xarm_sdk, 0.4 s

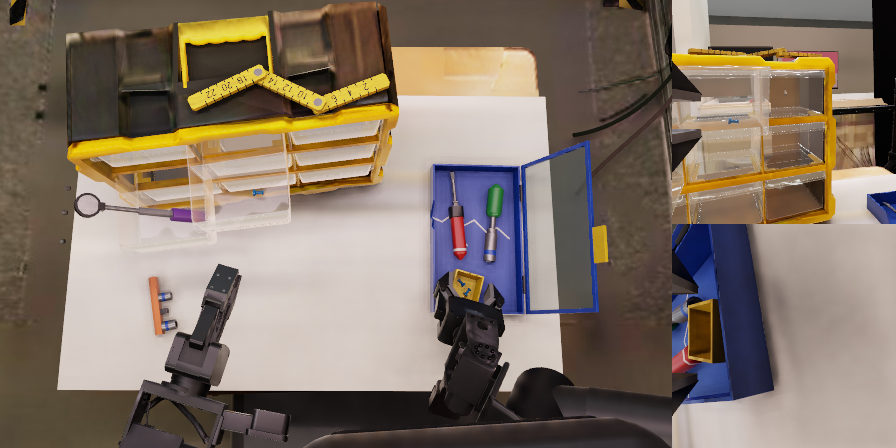R 234 -159 50, 62 -18 -77, 29 96 0, 59. L 229 183 252, 95 -28 -14, -13 4 -99, 21. Camera 164 49 975, 18 0 -98, -1 -100 0
right.set_servo_cartesian([234.3, -159.1, 49.5, 179.8, 40.0, 163.1])
right.set_gripper_position(470)
left.set_servo_cartesian([229.0, 183.1, 251.8, -98.1, 0.2, -106.5])
left.set_gripper_position(170)

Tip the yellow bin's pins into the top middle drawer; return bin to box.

right.set_servo_cartesian([238.9, -161.7, 24.1, 180.1, 40.2, 163.4])
right.set_gripper_position(479)
left.set_servo_cartesian([228.9, 182.9, 251.9, -98.1, 0.2, -106.5])
left.set_gripper_position(178)
